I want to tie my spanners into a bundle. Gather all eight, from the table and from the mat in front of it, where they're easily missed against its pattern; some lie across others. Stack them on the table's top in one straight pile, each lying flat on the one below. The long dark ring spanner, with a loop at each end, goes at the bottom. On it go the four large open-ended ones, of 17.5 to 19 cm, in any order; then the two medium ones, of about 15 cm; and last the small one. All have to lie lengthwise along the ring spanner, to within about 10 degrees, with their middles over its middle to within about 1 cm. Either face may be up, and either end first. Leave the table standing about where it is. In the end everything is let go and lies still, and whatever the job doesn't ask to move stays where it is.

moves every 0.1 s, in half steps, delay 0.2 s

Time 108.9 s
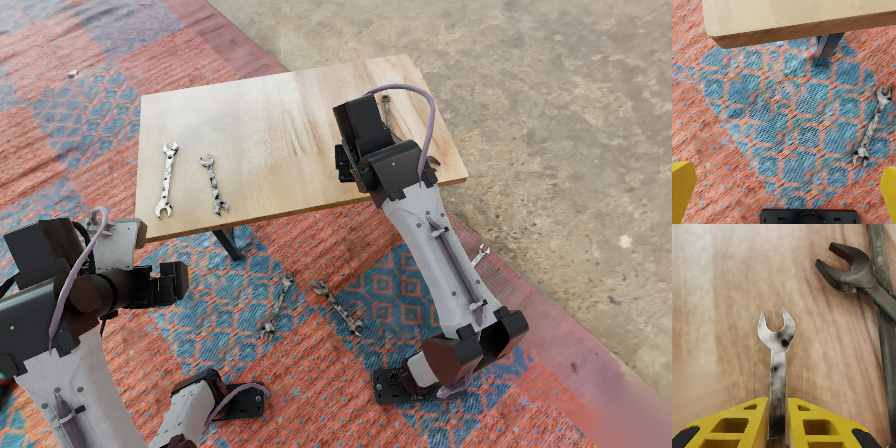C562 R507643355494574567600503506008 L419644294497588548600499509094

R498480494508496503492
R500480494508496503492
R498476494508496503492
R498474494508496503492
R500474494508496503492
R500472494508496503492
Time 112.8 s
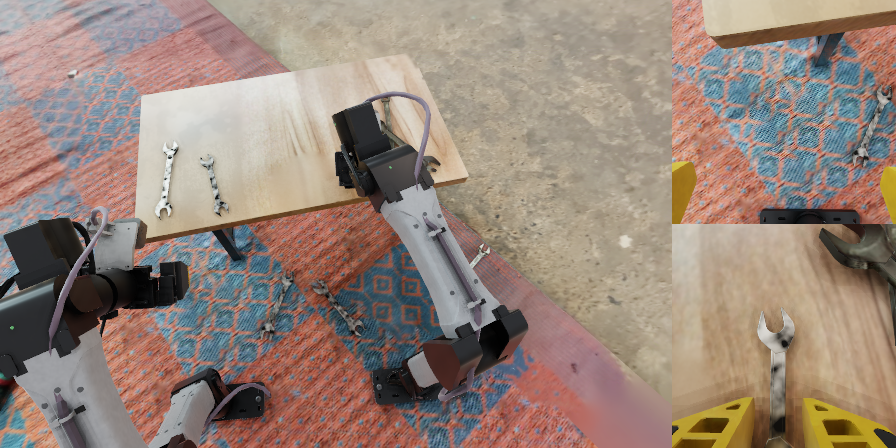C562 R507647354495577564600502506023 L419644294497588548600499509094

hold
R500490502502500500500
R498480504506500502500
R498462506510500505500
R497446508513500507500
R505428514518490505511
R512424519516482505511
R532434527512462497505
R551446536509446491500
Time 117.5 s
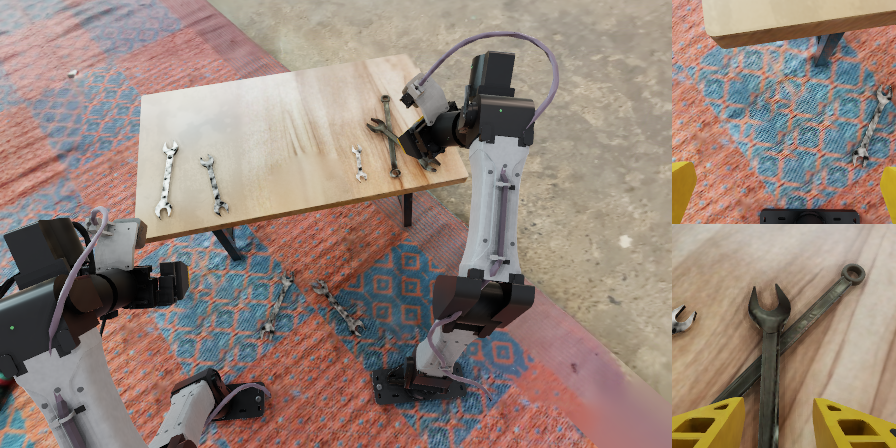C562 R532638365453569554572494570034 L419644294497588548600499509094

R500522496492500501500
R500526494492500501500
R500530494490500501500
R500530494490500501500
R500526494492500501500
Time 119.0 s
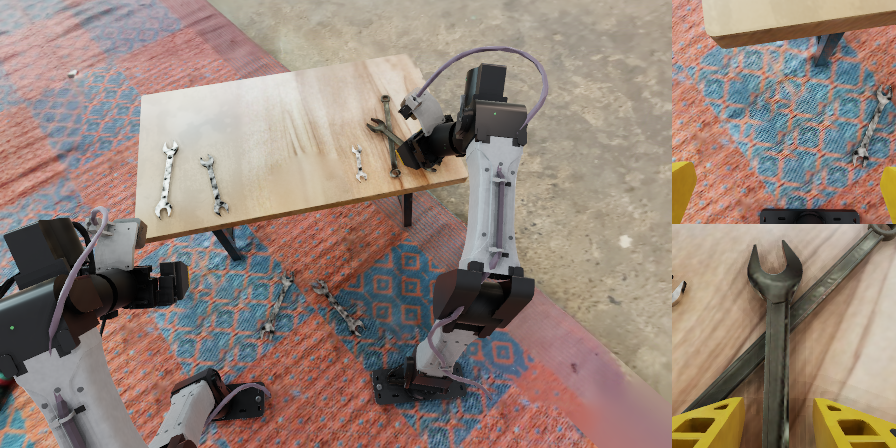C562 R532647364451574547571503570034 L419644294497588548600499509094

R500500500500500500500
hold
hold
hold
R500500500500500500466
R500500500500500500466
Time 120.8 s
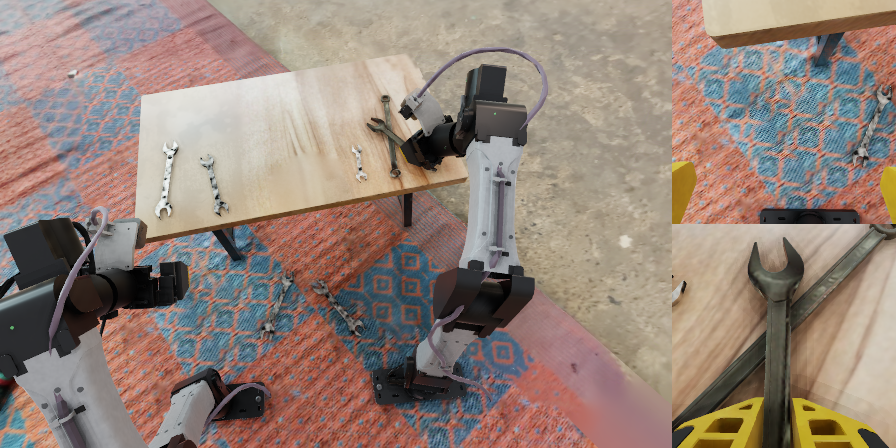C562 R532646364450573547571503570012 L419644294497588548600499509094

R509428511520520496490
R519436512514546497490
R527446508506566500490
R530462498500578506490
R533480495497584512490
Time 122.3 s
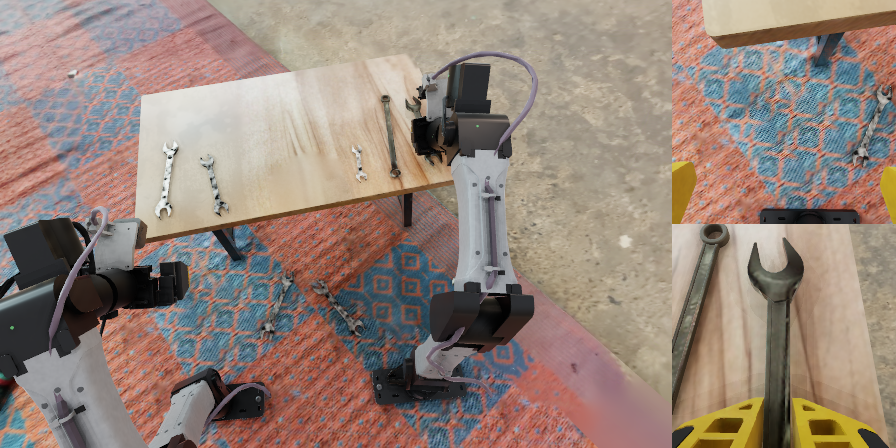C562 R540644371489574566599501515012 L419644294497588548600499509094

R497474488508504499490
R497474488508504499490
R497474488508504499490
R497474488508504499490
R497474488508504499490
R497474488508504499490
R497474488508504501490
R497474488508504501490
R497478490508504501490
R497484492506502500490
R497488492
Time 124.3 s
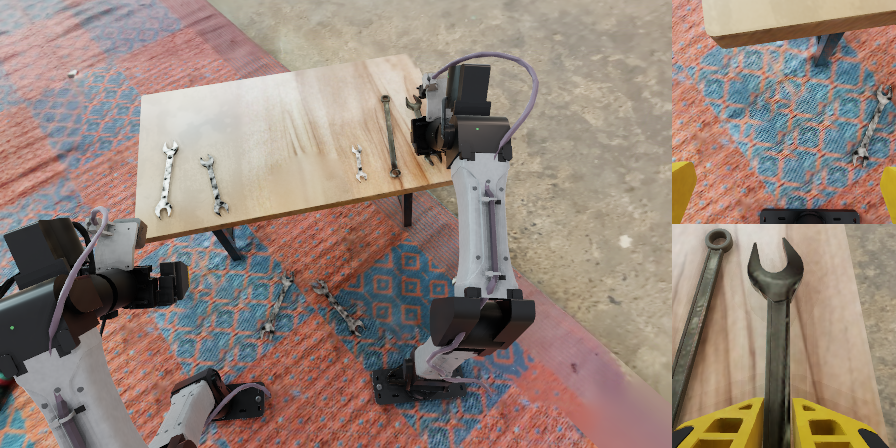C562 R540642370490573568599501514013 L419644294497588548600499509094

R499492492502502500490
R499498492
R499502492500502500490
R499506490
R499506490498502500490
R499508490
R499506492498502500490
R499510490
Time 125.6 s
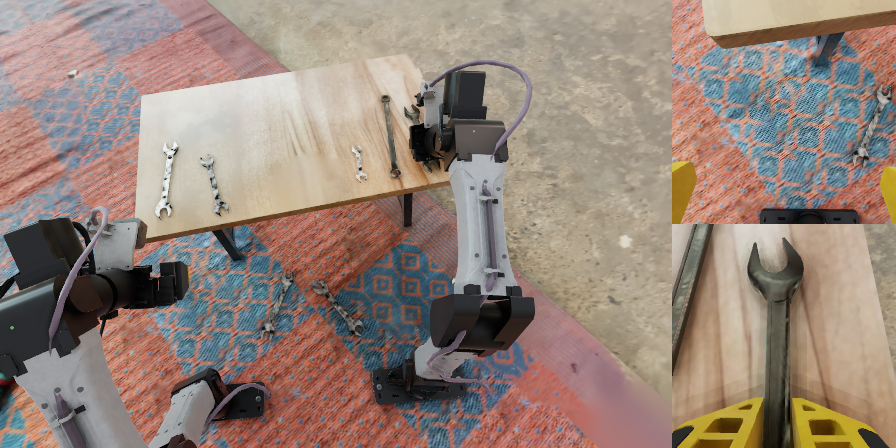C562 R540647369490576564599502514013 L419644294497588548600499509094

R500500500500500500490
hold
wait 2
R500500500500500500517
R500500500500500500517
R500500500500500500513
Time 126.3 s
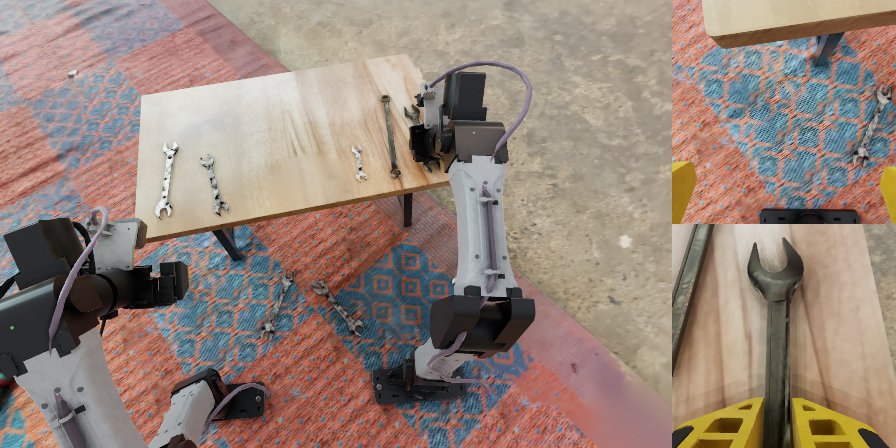C562 R540647369490576565599501514014 L419644294497588548600499509094

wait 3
R502490502502500500500
R502480504506500498500
R502464506510500499500
R501452508514500499500
R491436511518504499512
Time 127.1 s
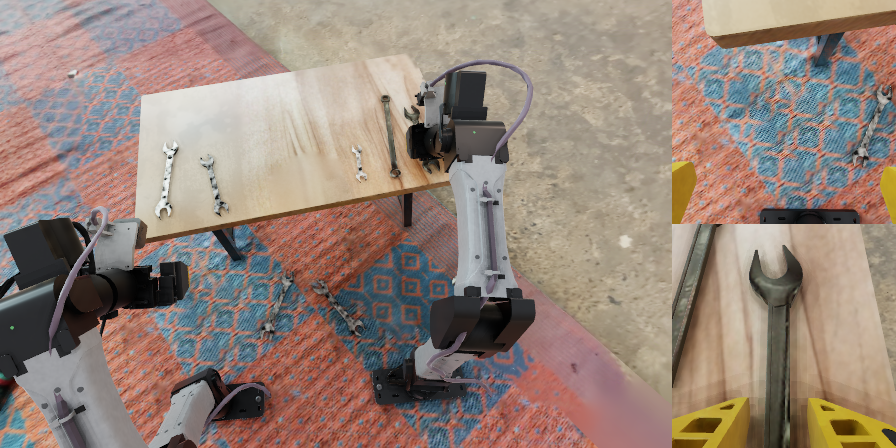C562 R540646369490575565599501514028 L419644294497588548600499509094

R481430514520506500512
R446440528518512503505
R419456538515518507500
R423494540505522508500
R445524538497526508500
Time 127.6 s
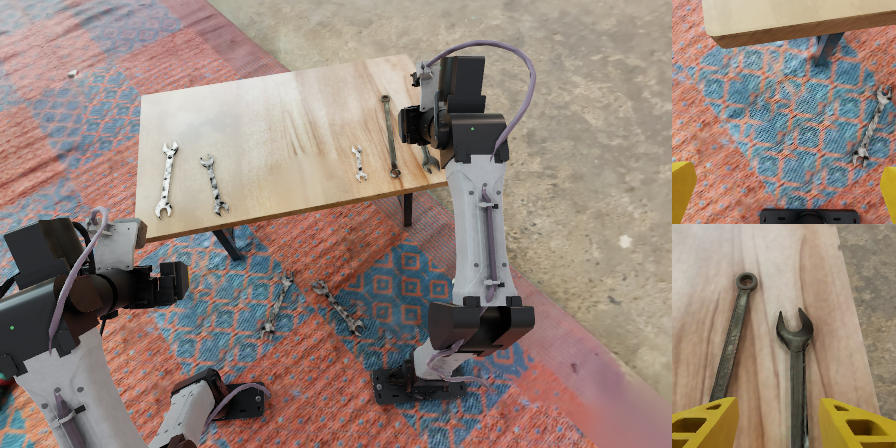C562 R533633372490566574599500514040 L419644294497588548600499509094

R482534527494524504500
R499530518494520502500
R507516511498514500500
R505512508498510500500
R501512508498506500500
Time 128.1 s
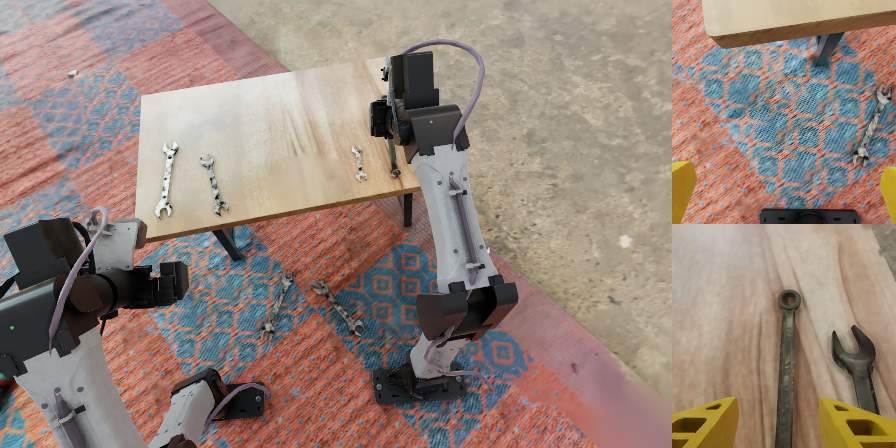C562 R523636376494567574600503506040 L419644294497588548600499509094

R501512508
R499512508
R499512508
R499512508
R499512508
R499512508
R500510506
R500506504
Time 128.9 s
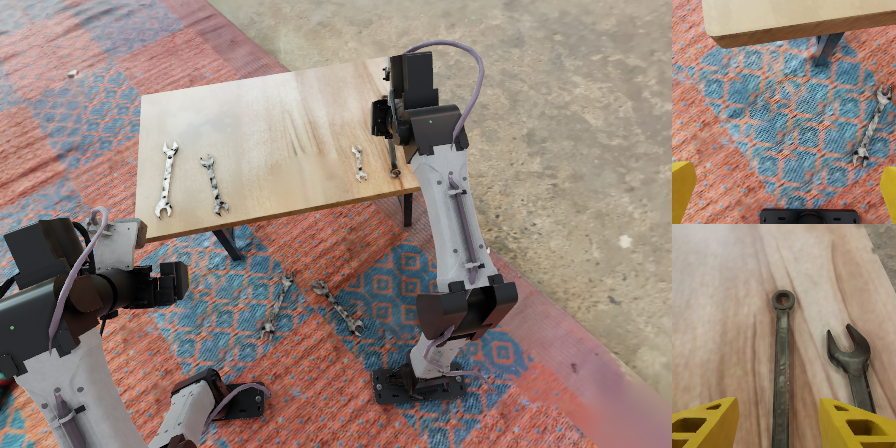C562 R524637377496567574600503503040 L419644294497588548600499509094

hold
hold
hold
hold
hold
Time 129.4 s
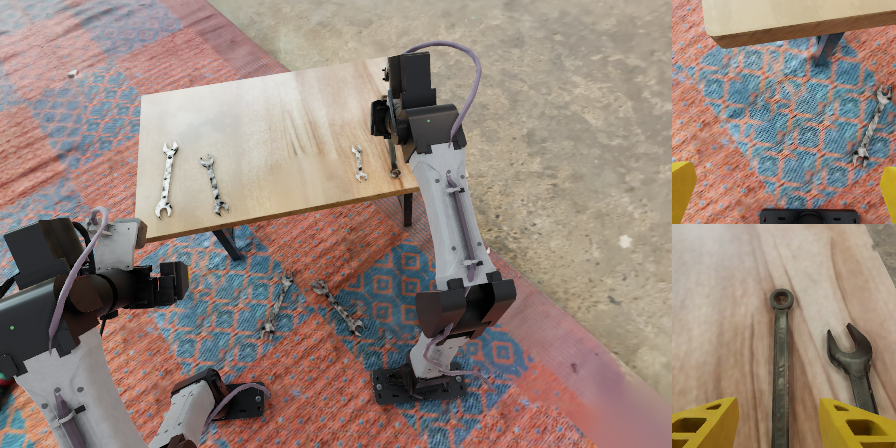C562 R524637377496567574600503502040 L419644294497588548600499509094

R500510500
R500516500496500500500
R500522496494500500500
R500522494492500499500
R500526494492500497500
R500524494492500497500
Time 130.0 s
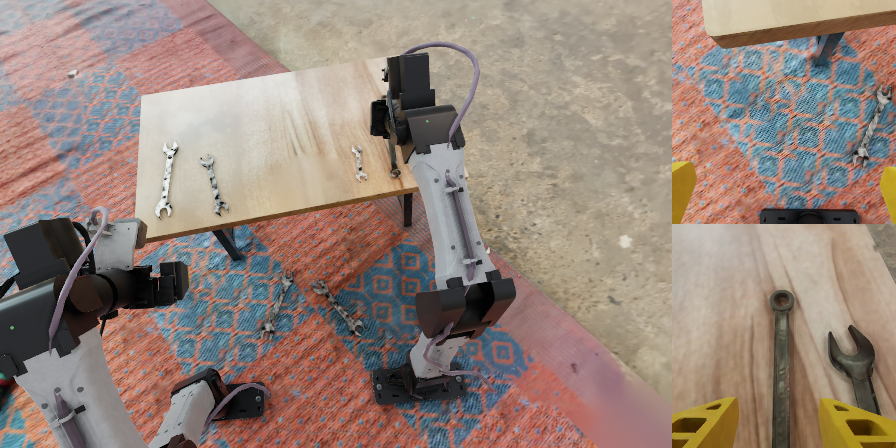C562 R524638378497567574600503502040 L419644294497588548600499509094

R500528494490500497500
R500526494492500499500
R500530494490498499500
R501532492490498499500
R501528492490498499500
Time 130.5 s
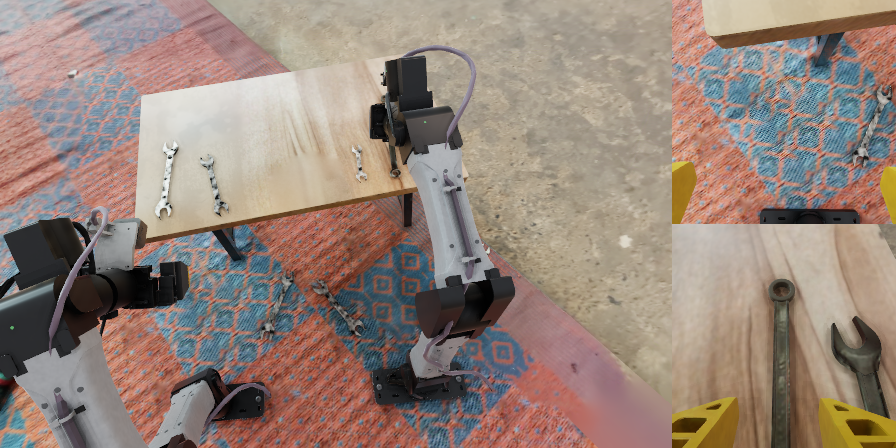C562 R524641378497569572600502502040 L419644294497588548600499509094

R501526492492498499500
R501526492492498499500
R503528492490498499500
R501522492492498499500
R501524492492498499500
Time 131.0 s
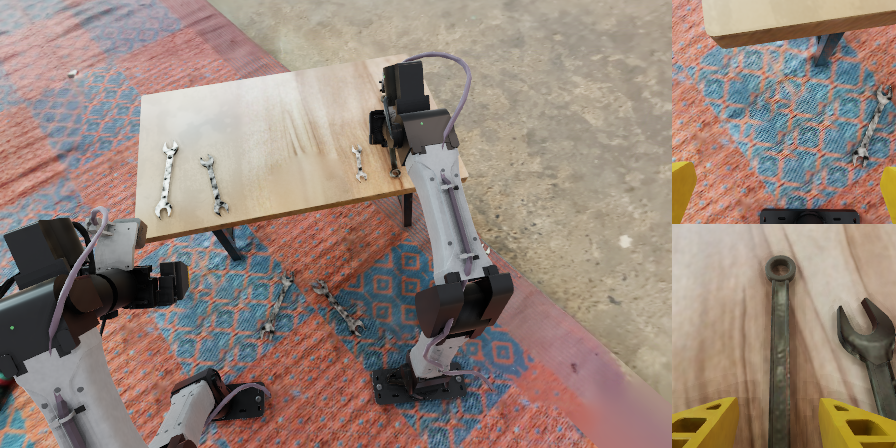C562 R524645377498572569600501502040 L419644294497588548600499509094

R501530492490498499500
R501524492492498499500
R501522492492498499500
R501528490490498499500
R503528492490498499500
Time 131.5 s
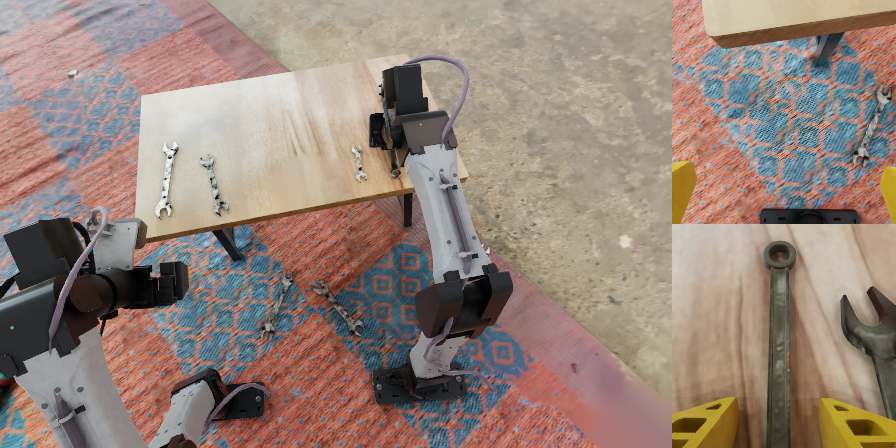C562 R524647376498574568600501502040 L419644294497588548600499509094

R500500500500500500500
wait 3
R500502500500500500460
R500502500500500500460
R500502500500500500486
R500502498498500500490
R500502498498500500490
R500502498500500500490
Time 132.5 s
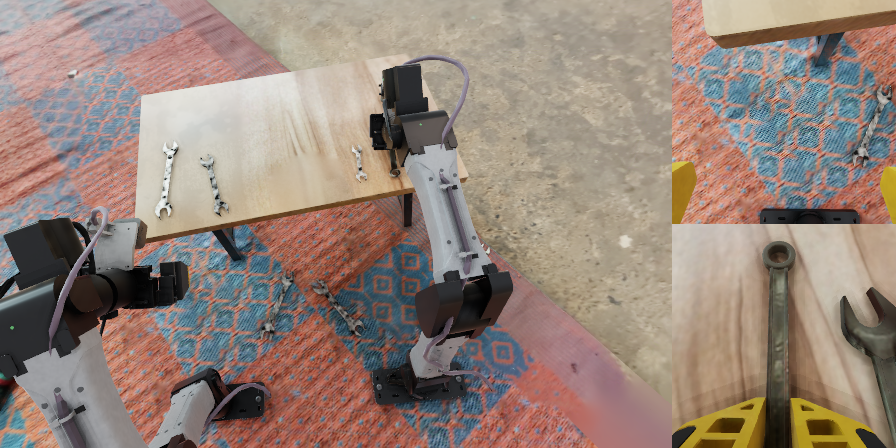C562 R524647377498573568600501502011 L419644294497588548600499509094

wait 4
R500492500502500500490 L510510505502504500460
R500482502504500500490 L519520510506508502460
R500466504508500503490 L539542515510514501467
R500450506514500503490 L551554514514516501486
R480428502518500505490 L569578518516522499493
R462410499522500506490 L580596523518526499500
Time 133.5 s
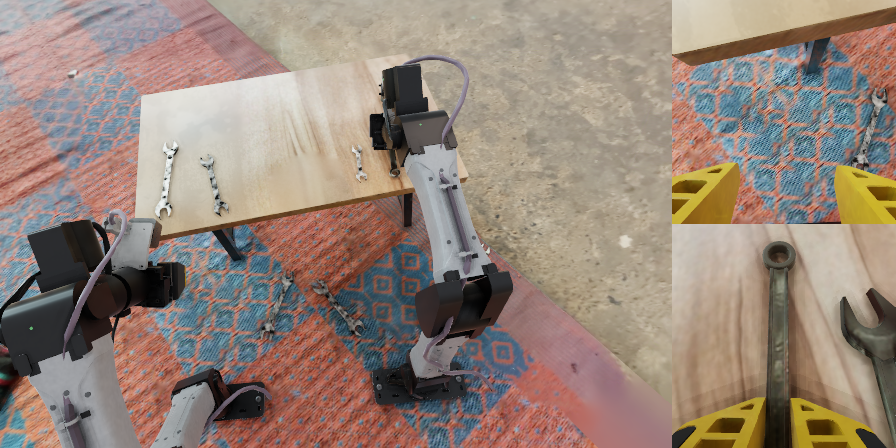C562 R524647377498573568600501502011 L424648297500585552600500500045

R417416483517500507490 L587612521518524495500
R388436471511500509490 L585618521517518493500
R365462463505502508490 L579622520515512491500
R359474460503504508490 L575624520513506489500
R371480461503508508490 L567626515511500487500
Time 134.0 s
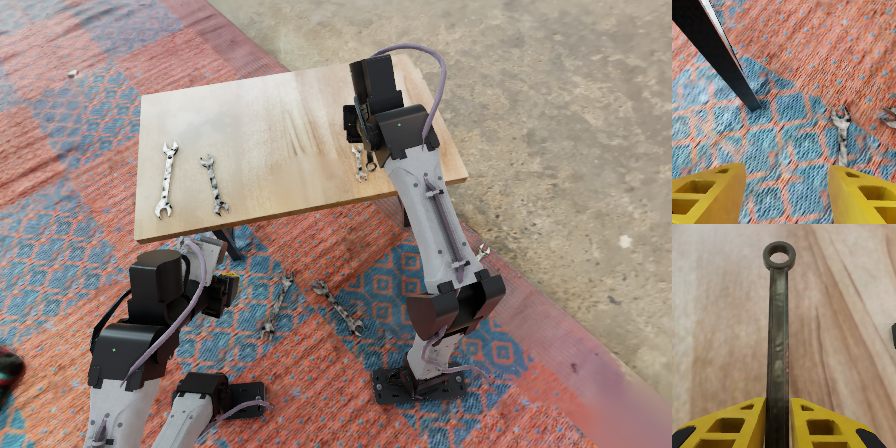C562 R507636373493568573600504506011 L443668304517573566597501474041

R384482465507510509490 L561624511511496487500
R416490473505514506490 L548612502511494485500
R438500479504516504490 L537602495509490485500
R473504492502514502490 L521588488503490488500
R494506498502512500490 L509582485496488494500
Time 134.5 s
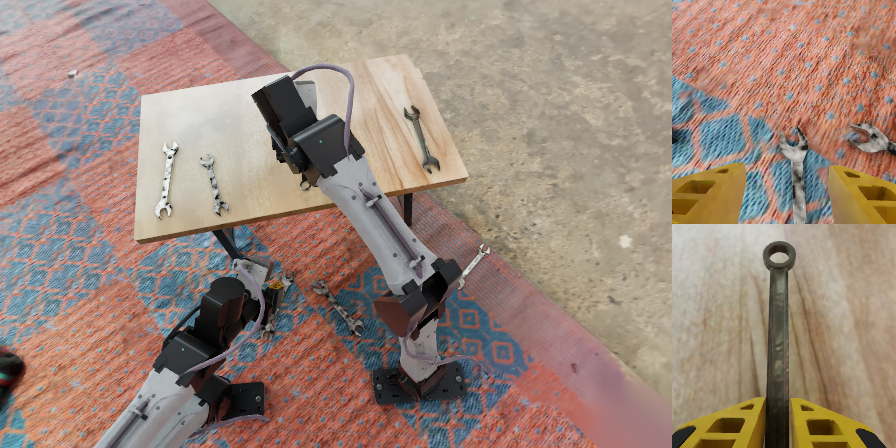C562 R477638364489569571599506509011 L461692308531560573593495464041

R508496501502510500490 L495568488492488499500
R512494501502508498490 L489554489490490505500
R508494501 L488532495494492504500
R508494501 L492516499498494502500
R506494500 L492508499500494500500
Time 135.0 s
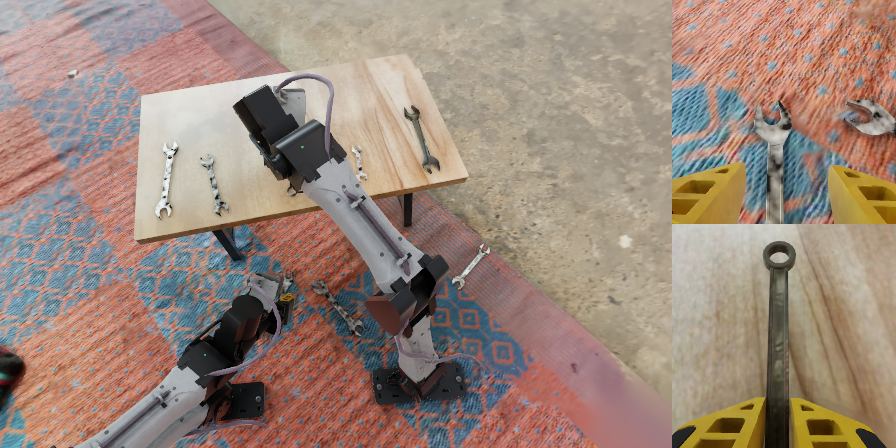C562 R474640363492569572600507505011 L464705306531561573594492466041

R506494500 L492508499498494502500
R506494500 L492508499
R506494500 L494508500
R506494500 L494508500
R504492502 L494506500
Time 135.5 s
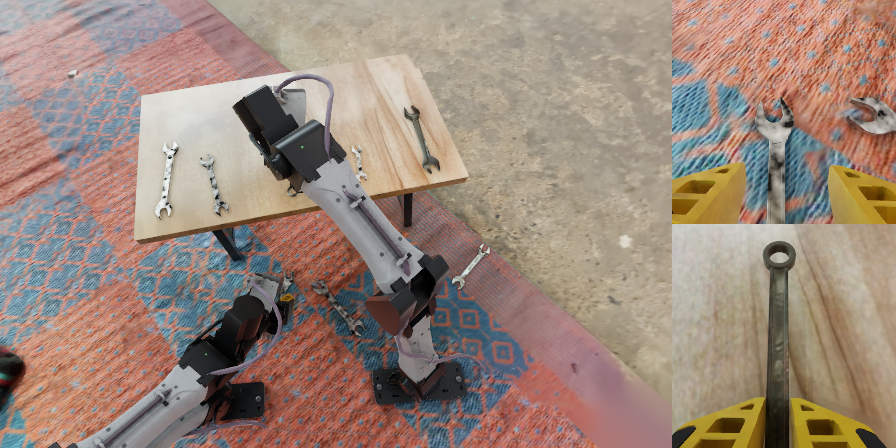C562 R475641363493570571600506504011 L463706306531561573594492467041

R504492502 L494506500
R504492502 L494504500
R504490502 L494504500
R504490502 L494504500
R502488502 L494504500
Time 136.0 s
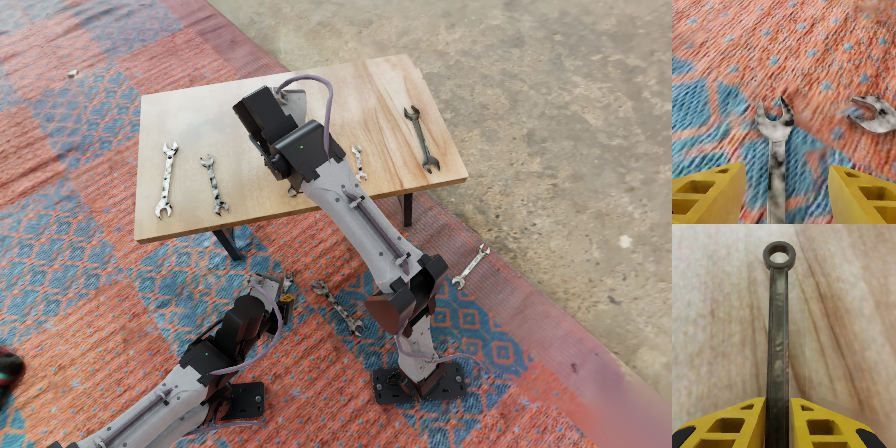C562 R475641363494570571600505504011 L463706306530561573594493467041

R502490502 L494504500
R502488502 L496504500
R502488502 L496504498
R502488502 L496506498
R502488502 L498504498
R502488502 L498504498
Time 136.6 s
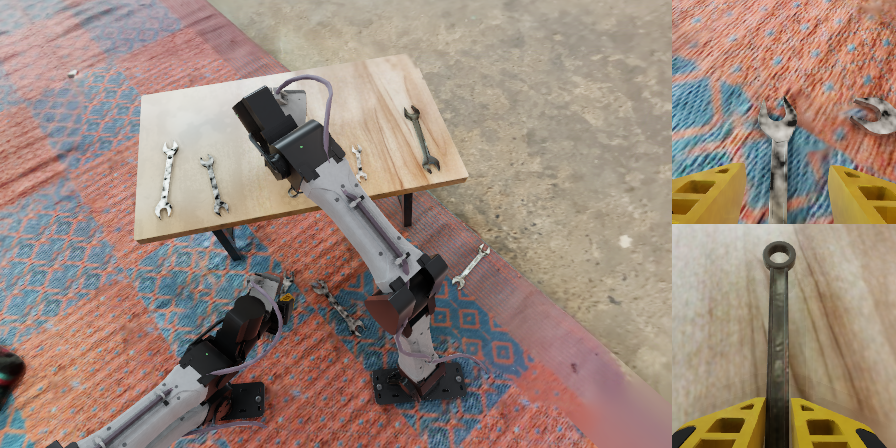C562 R475641363494570571600505504011 L463706306529561573595493468041

R502488500 L498504498
R502488502 L498504498
R502488502 L498504498
R502488502 L498504498
R502488502
R502488500
R502490500
R502492500
R502492500
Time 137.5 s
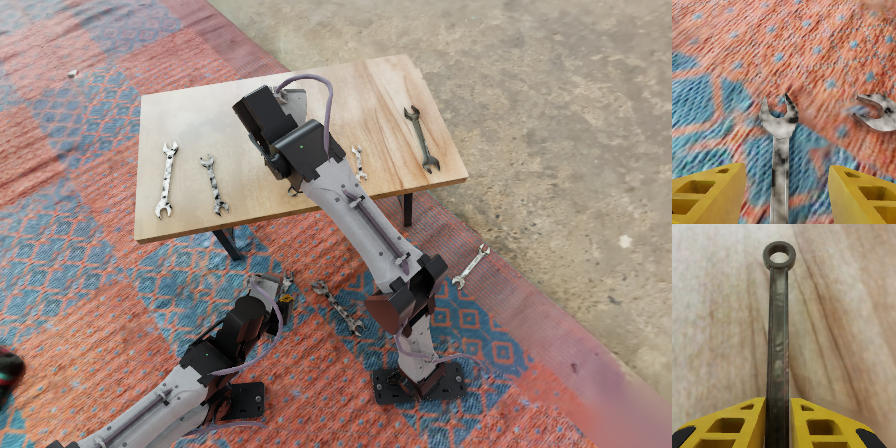C562 R475641363494570571600505503011 L463706306529562573595493469041

R502492500 L500506500
R502492500 L500512500496500502500
R502492500 L500514500
R502494500 L500514500496500504500
R502496500 L500514500496500504500
L500514500494500504500
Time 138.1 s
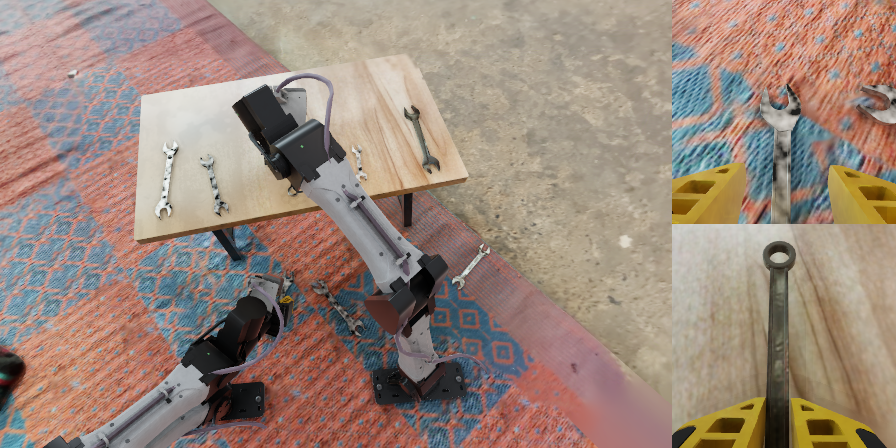C562 R475640363494569572600506503011 L462709305528564572595494469041

L502514500496500504500
L502512500496500502500
L502510502496500502500
L500512500496500504500
L500514500496500504500
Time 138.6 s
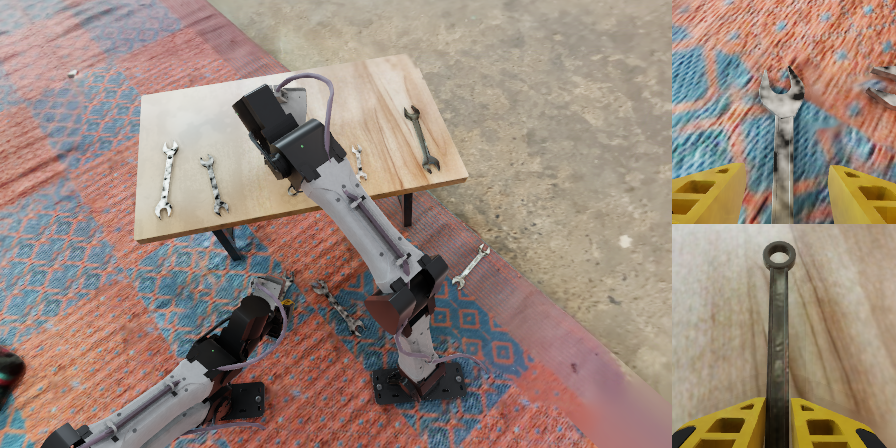C562 R475640363494569572600506503011 L462712304526568569595495469041

L500512500496500502500
L500512498496500504500
L498512498496500504500
L498512498496500504500
L498514498494500504500
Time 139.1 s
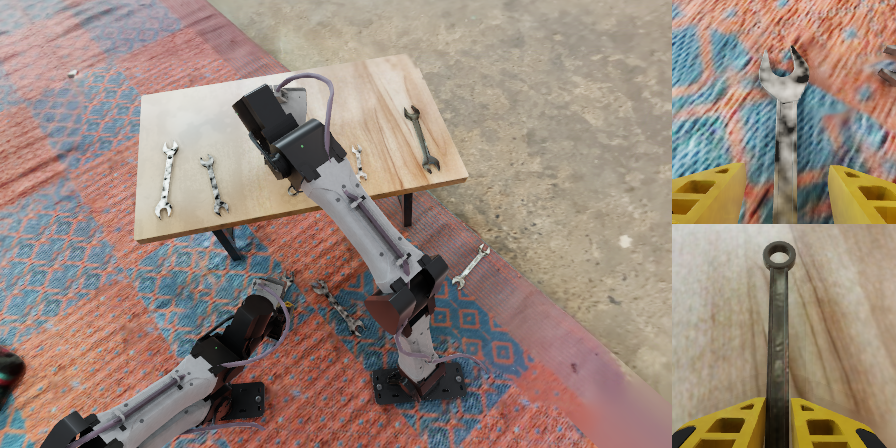C562 R475640363494569572600506503011 L461715303523572566595497469041

L498514498494500504500
L498508500
L500500500500500500500
hold
hold
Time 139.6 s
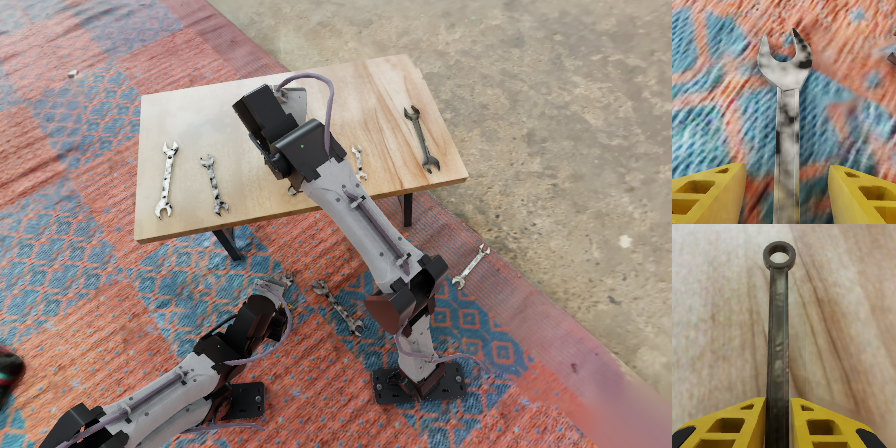C562 R475640363494569572600506503011 L461717303522574564595498470041

L498504500
R500506500 L498504500498500502460
R500512498498500498490 L498502500498500500460
R500516498 L498502500500500500485
R502522498494500496490 L500502498500500500489
R502528496495500494490 L500504498498500502489
R502528496495498494490 L498504498498500502489
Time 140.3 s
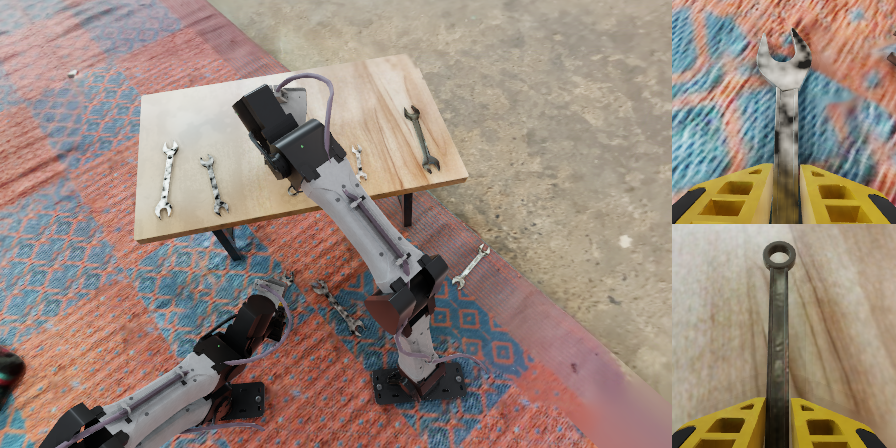C562 R475640363494569572600505503011 L461717303522574564595498470012

R502532496493498493490
R502528496492498495490
R500524496494498496490
R500530494492498495490
R500534494493498493490
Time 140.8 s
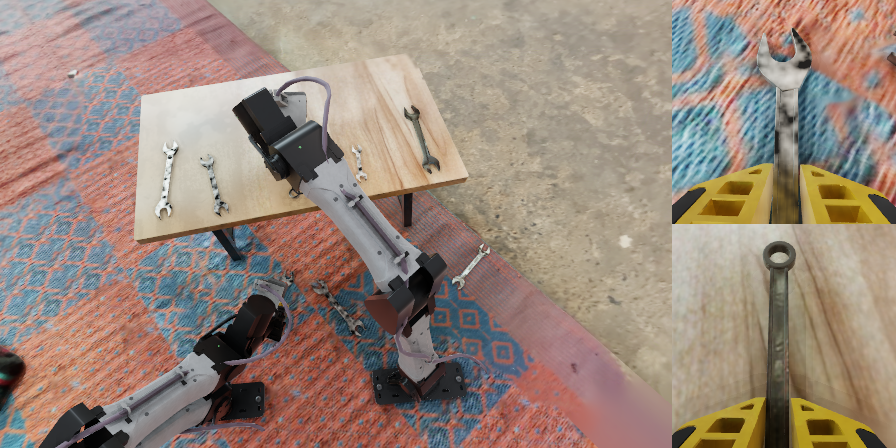C562 R475643363496571570600503503011 L461717303522574564595498470012

R500532494493498493490
R500528494492498495490
R502526496492500495490
R502530494492498495490
R502534494493498493490
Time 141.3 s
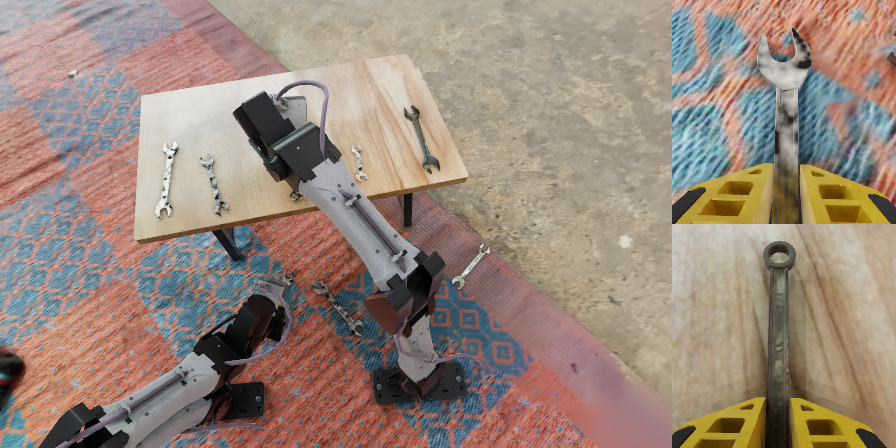C562 R476646363497572569600501503011 L461717303522574564595498470012

R500500500500500500490
R500500500500500500490
hold
R500506500
R500510498
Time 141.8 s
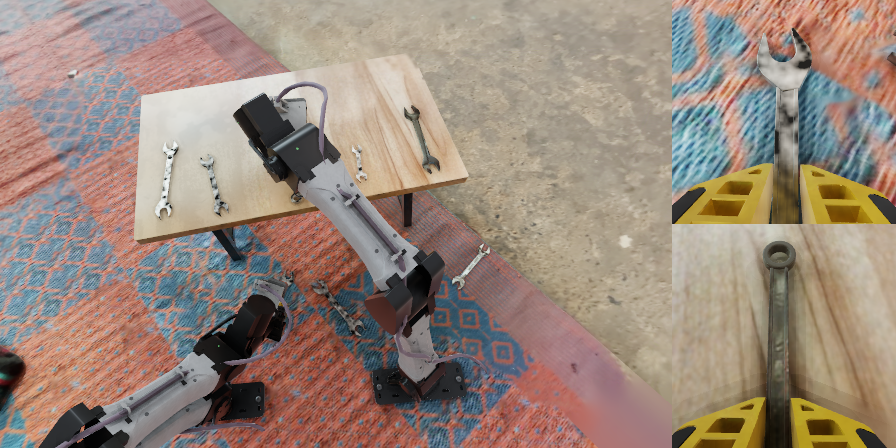C562 R476647362498573568600500503011 L461717303522574564595498470012

R500512498496500498490
R500518498
R500520498
R500524498494498496490
R500528496494498496490
R500528496494498496490
R500532494492498495490
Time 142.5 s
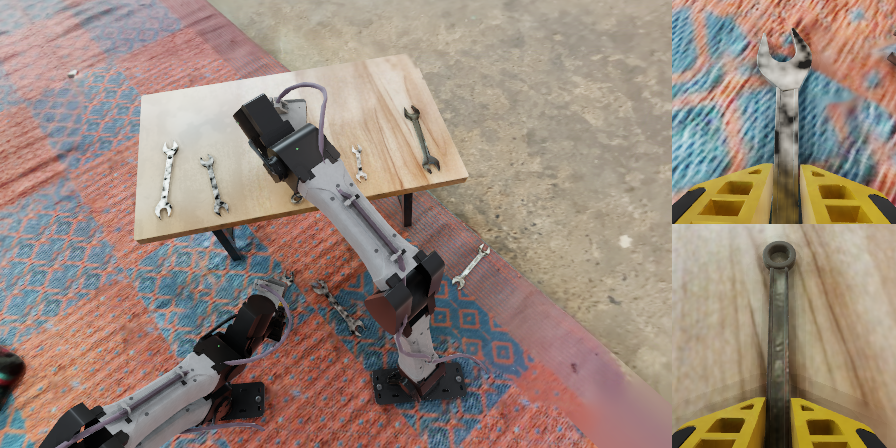C562 R476647362498574568600500503011 L461717303522574564595498470012

R500500500500500500490
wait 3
R500500500500500500517
R500500500500500500517
R500500500500500500513
hold
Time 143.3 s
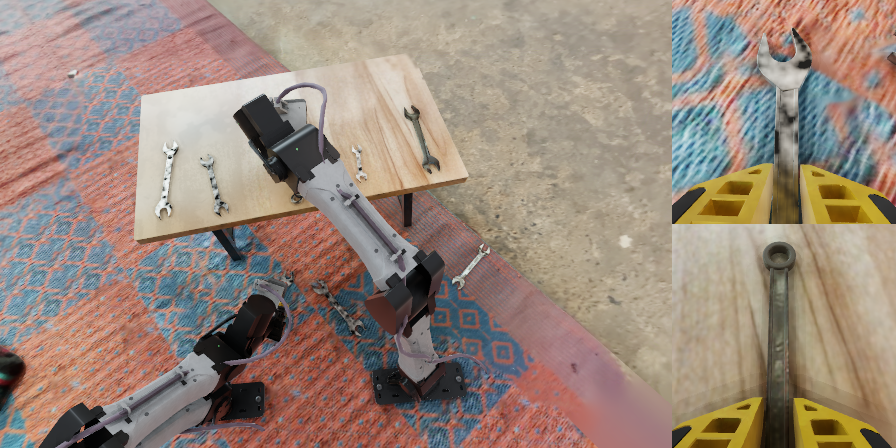C562 R476647362498573568600500503020 L461717303522574564595498470012

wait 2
R498494500502500502500 L504490504504500496490
R498484502504500504500 L505480506509500493490
R498468504507500507500 L509466511513500489490
R496454504511500509500 L513450517521500486490
R503448484511496509513 L518426522523500484490
R511446465511492509513 L518410522521502486490
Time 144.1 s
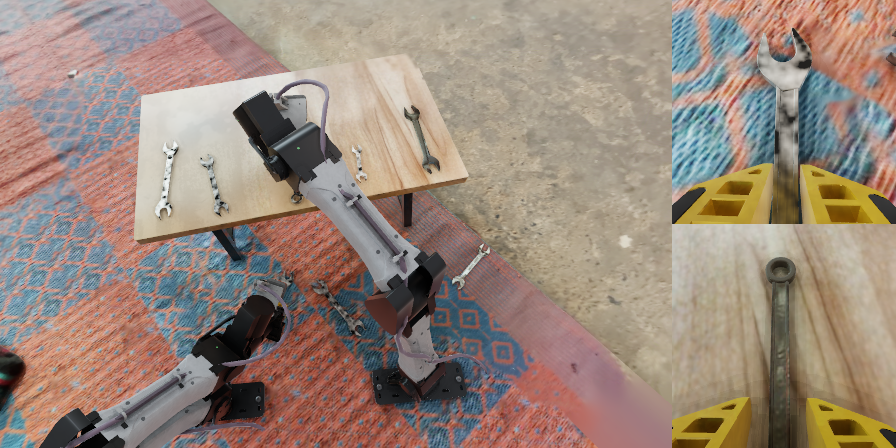C562 R476644363496571570600502503027 L461716303523573565595497470012

R526452424509484507506 L520378520515504493490
R539456387510476503500 L528340522514506495490
R545474361510468503500 L529314512516512495490
R546492355510464503500 L526306498516516497490
R545528361508462501500 L521302486518522497490
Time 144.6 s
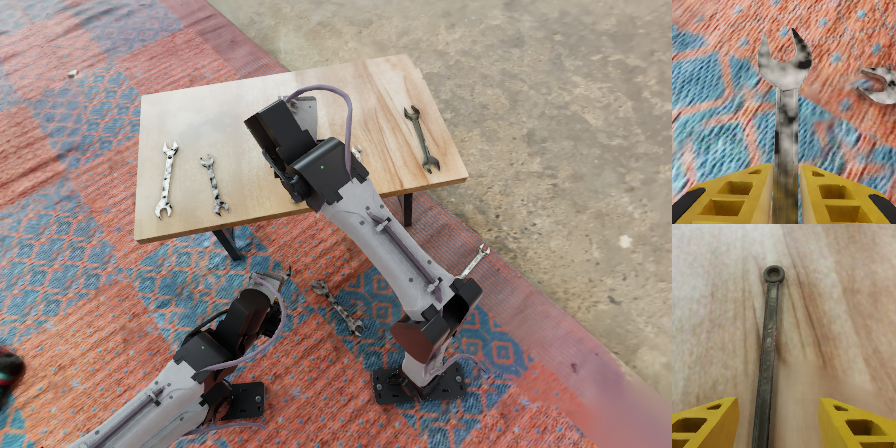C562 R481635352489565575599506509039 L461701302522573564595499468012

R541554371508460499500 L522300478520526496490
R529594396504462496500 L514300477521524494490
R519622415502464496500 L510304479521522492490
R505650436500466494500 L498308502519504488490
R496664446499466492500 L492324523513492487490
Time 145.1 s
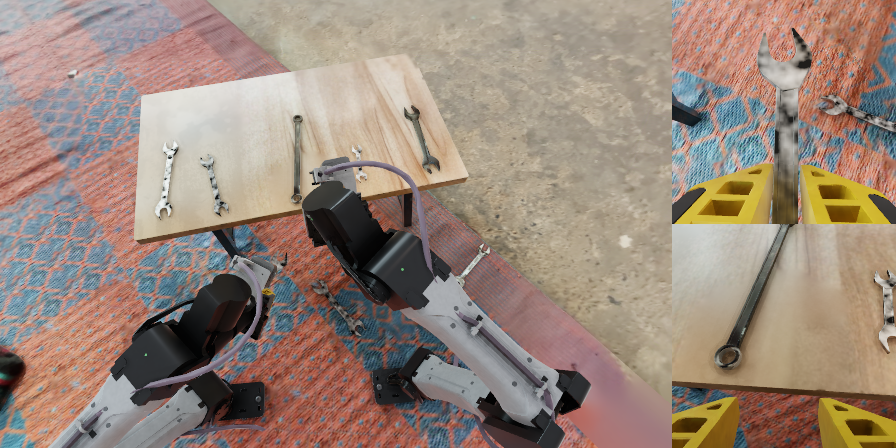C562 R492640326471556577595509529039 L461665296527573563590504457012

R490672451497468490500 L481348567507470483490
R486674453495468492500 L472368600504454480490
R484676453496466494500 L473400630502448478490
R484676451498464496500 L478422647502446476490
R488666445498466496500 L489448658502452476490
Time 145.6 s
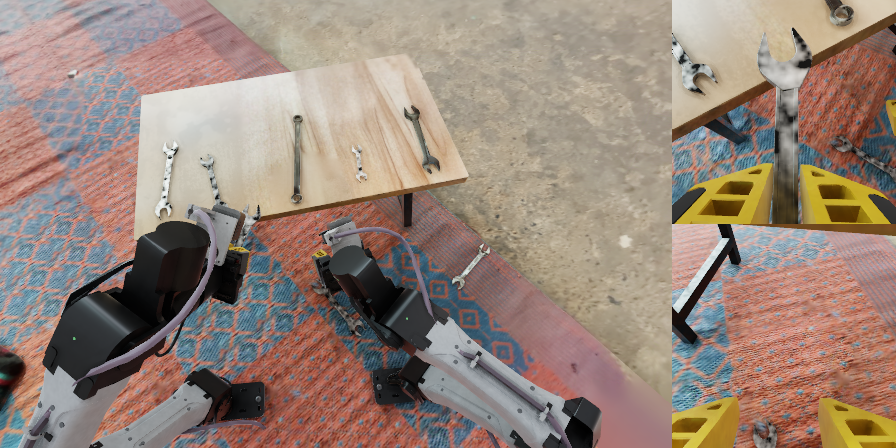C562 R493670317459554574589507544039 L456634306517570570597502474012

R495654443496466494500 L497464664504456478490
R500630448495472492500 L511480661507462483490
R504612452493474491500 L521492662511464487490
R503584462491480489500 L537508643511472491490
R503570468489484489500 L544516628510476495490
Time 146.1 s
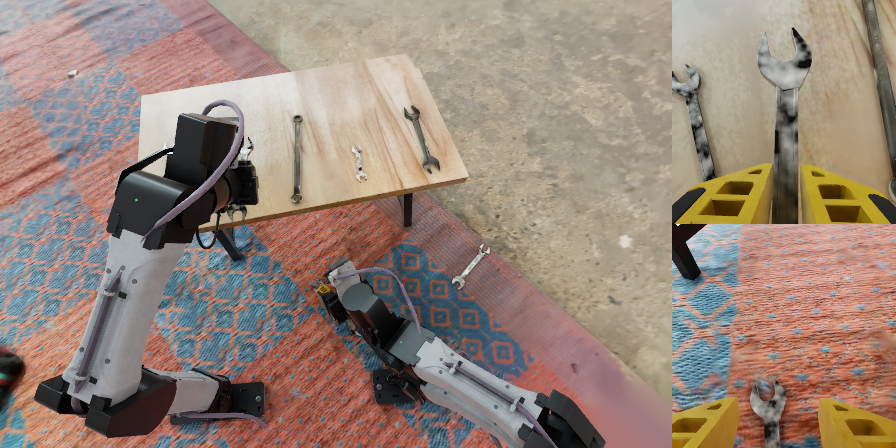C562 R492699310449553567582506557039 L457632340501574568600495504012

R500544478493490491500 L553512593510484497490
R502534480493490493500 L561506567512492499490
R501526482494492496500 L551494536512498497490
R501524484496492498500 L539484519512500497490
R501524484496494498500 L521474514512498495490
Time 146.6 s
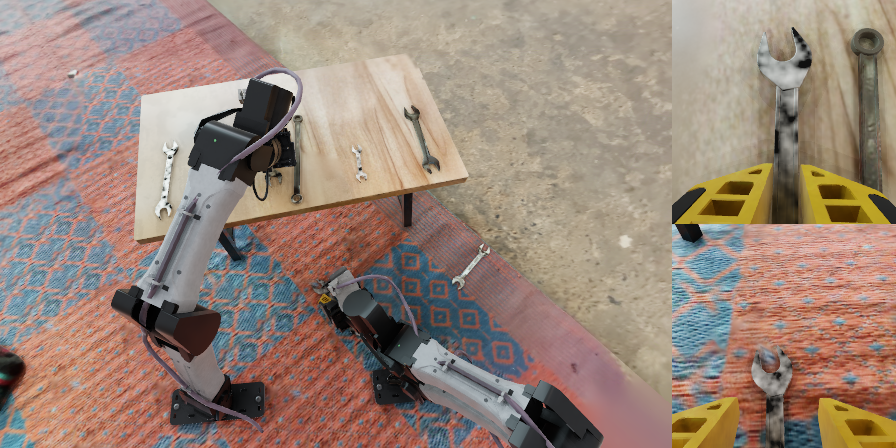C562 R493706307448557563579504561039 L467642360493576565599498513012

R501524484496494498500 L513470513515496493490
R501524484494494498500 L507474513513496493490
R503524484494494498500 L507478513510496495490
R503524484494494498500 L507478513510498495490
R503524484494494498500 L509478513510498495490
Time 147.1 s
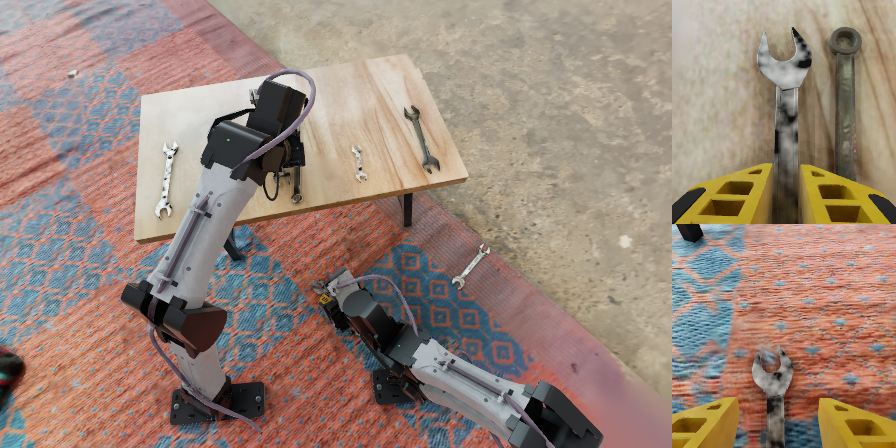C562 R493706307448557563579504561039 L470642361493575566599498513012

R501524484494494498500 L509478511510498495490
R501524484494494498500 L507478511510498495490
R501520486496494498500 L507478511510498495490
R501518488496494498500 L507478511510498495490
R501516488496494498500 L507478511510498495490
R501516488 L507478511511498493490
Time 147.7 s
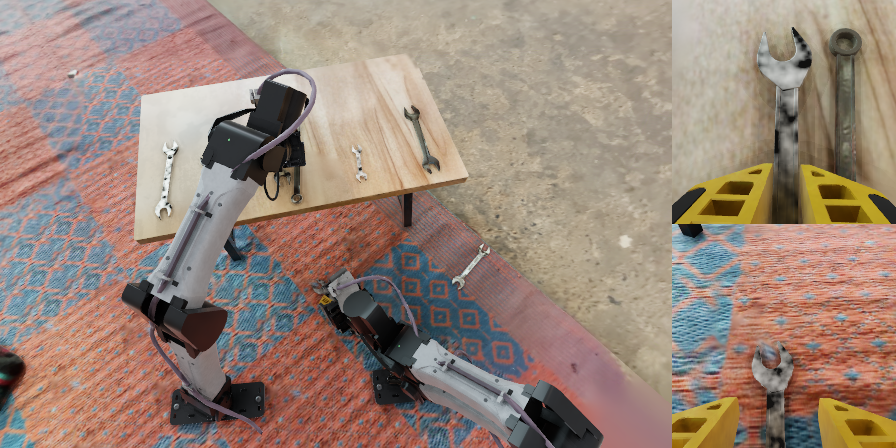C562 R493707306448558563579504561039 L470642361493575566599498513012

R501514490 L507478511511498493490
R503514490 L507480509508500495490
R503516490 L505482506508500495490
R501514490 L505482506508500495490
R503514490 L505482506508500497490
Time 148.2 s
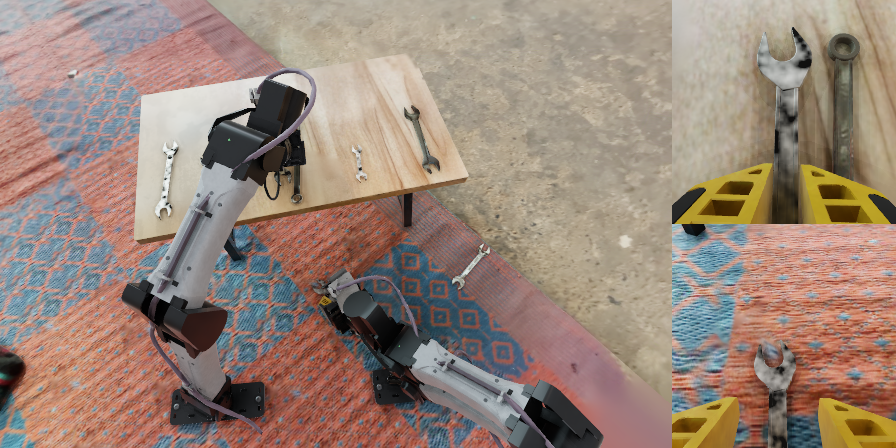C562 R493707306447558562578505562039 L470641362493574567599497513012

R503514490 L506484504506500496490
R503514490 L506484504506500496490
R501514490 L506484504506500496490
R501514490 L506484504506500496490
R503514490 L506484504506500496490
R503514490 L504486504506500496490
R503514490 L502488504504498496490
R503514490 L500492502
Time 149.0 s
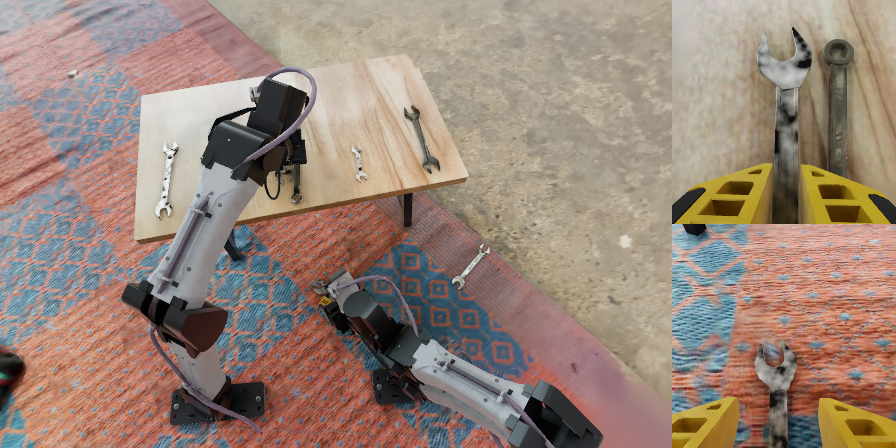C562 R493707306447558562578505562039 L470640362494573568599496513012

R503514490 L500494502
R503514490
R503514490 L500504500
R501512492 L500504500
R500508494 L500504500
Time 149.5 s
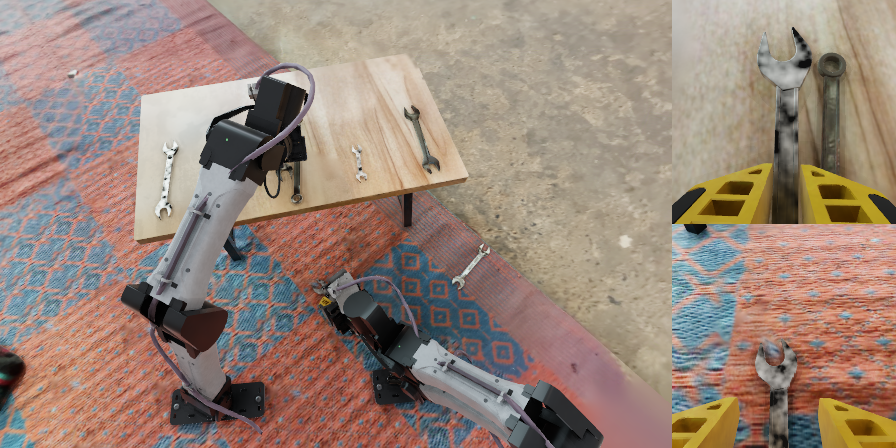C562 R493707306447558562578505563039 L471639363494572570599495514012

R500506496 L500504500
R500504498 L500506500
R502504498 L500504500
L500506500
L500506500
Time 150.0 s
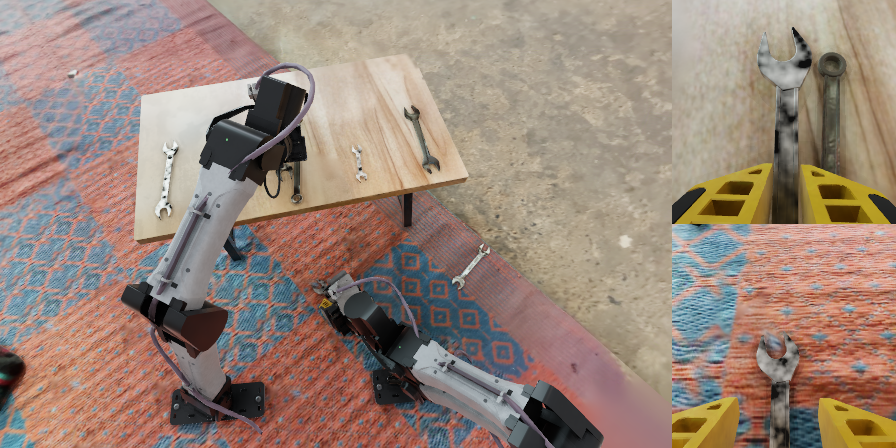C562 R493708305447559561577505563039 L471638363494572569599495514012

R500506498 L504506498500502502490
R502512496498500496500 L510506497
R502514496 L515508493498504502490
R500512498496500496500 L515510491498506502490
R500510498 L508510495
R498508498496500498500 L509510493
R498508498496500498500 L511510491496504502490
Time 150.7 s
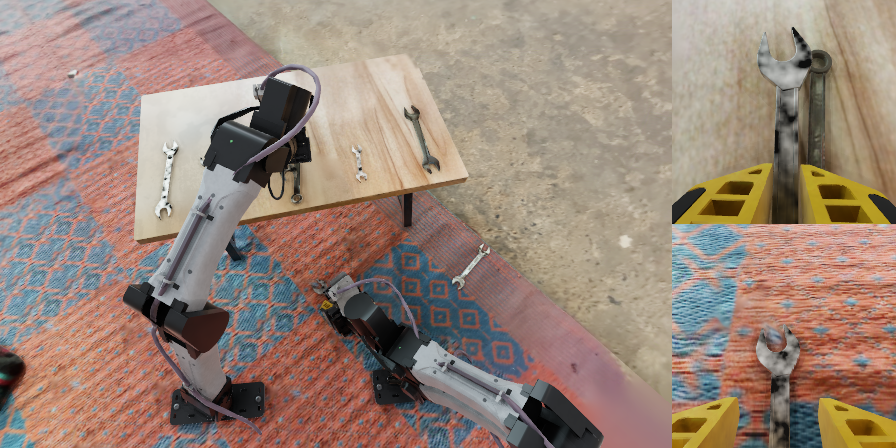C562 R493710304448561560577504563039 L473638362496571570599494512012

R498510498496500496500 L515512489496506502490
R498510496 L515512489496506502490
R498506498 L511512491496504502490
R500508498498500498500 L511512491496504502490
R502512498496500496500 L509512491496504502490
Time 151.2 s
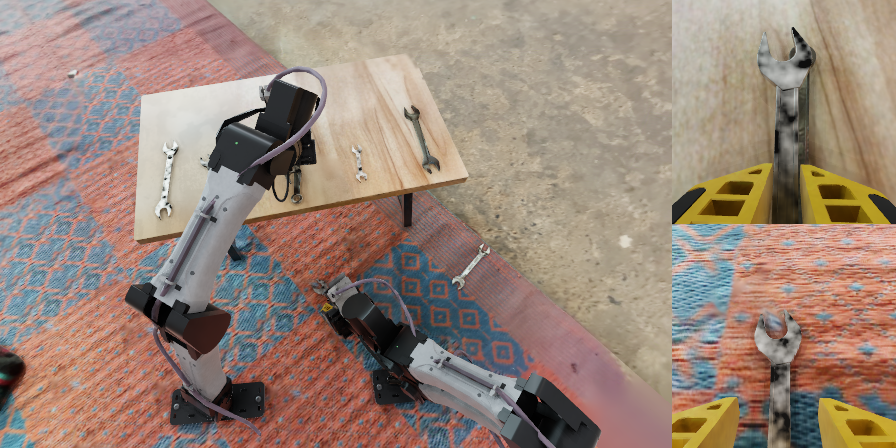C562 R494713303449564558577504564039 L476638361497571570599494509012

R502516496495500494500 L509512491496504502490
R502516496495500494500 L505512492496504502490
R502516496495500494500 L502512494496504502490
R502514496495500494500 L500512494
R502514496495500494500 L500512494
